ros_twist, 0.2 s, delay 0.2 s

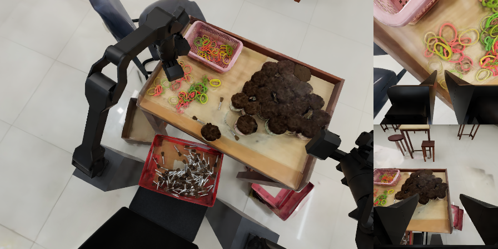R 349 -307 439, 76 -1 -65, 0 -100 1, 86. L 453 248 195, -2 -1 -100, -66 -75 2, 15. Camera 106 10 921, 22 9 -97, 44 -90 1

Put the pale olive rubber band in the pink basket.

right_twist: {linear: {x: 0.000, y: 0.000, z: 0.000}, angular: {x: 0.00, y: 0.00, z: 0.00}}
right_gripper: {position: 0.086}
left_twist: {linear: {x: -0.001, y: -0.010, z: -0.058}, angular: {x: 0.01, y: 0.00, z: 0.27}}
left_gripper: {position: 0.016}
